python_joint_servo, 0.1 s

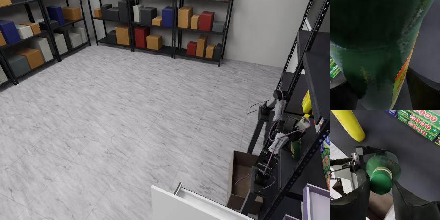R joints 70 50 54 -32 24 19, 151 -153 253, 66 62 -43, 65 -76 -11, 31. L joints -79 123 59 58 -36 25, 214 -92 85, 74 -67 -9, -62 -62 -47, 64. Camera -277 -1420 1267, -31 73 -61, 92 39 0
right.servo_j([1.230, 0.877, 0.943, -0.553, 0.427, 0.333])
right.gripper.move(0.031)
left.servo_j([-1.374, 2.154, 1.038, 1.004, -0.630, 0.432])
left.gripper.move(0.064)

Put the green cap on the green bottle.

right.servo_j([1.288, 0.954, 0.974, -0.629, 0.641, 0.639])
right.gripper.move(0.000)
left.servo_j([-1.378, 2.146, 1.039, 1.010, -0.607, 0.431])
left.gripper.move(0.025)
